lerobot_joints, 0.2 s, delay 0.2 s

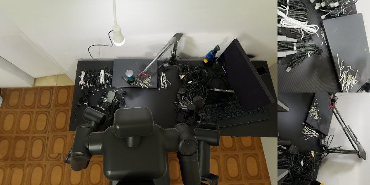R joints 54 -8 -42 -158 -23 48 31, 256 -335 257, 79 20 -58, 26 -97 1, 107. L joints 19 22 -13 -136 19 72 6, 312 143 75, 52 -24 -82, -41 -91 1, 19. Camera -32 -32 1389, 29 0 -96, -4 -100 -1
{"right_j1.pos": 53.8, "right_j2.pos": -8.4, "right_j3.pos": -41.9, "right_j4.pos": -158.5, "right_j5.pos": -22.5, "right_j6.pos": 48.0, "right_j7.pos": 30.7, "right_grip.pos": 100, "left_j1.pos": 19.1, "left_j2.pos": 22.2, "left_j3.pos": -13.4, "left_j4.pos": -136.4, "left_j5.pos": 19.1, "left_j6.pos": 72.1, "left_j7.pos": 5.7, "left_grip.pos": 18}

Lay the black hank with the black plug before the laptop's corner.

{"right_j1.pos": 53.8, "right_j2.pos": -8.4, "right_j3.pos": -41.9, "right_j4.pos": -158.5, "right_j5.pos": -22.5, "right_j6.pos": 48.0, "right_j7.pos": 30.7, "right_grip.pos": 100, "left_j1.pos": 19.0, "left_j2.pos": 22.2, "left_j3.pos": -13.4, "left_j4.pos": -136.5, "left_j5.pos": 19.0, "left_j6.pos": 72.1, "left_j7.pos": 5.8, "left_grip.pos": 0}
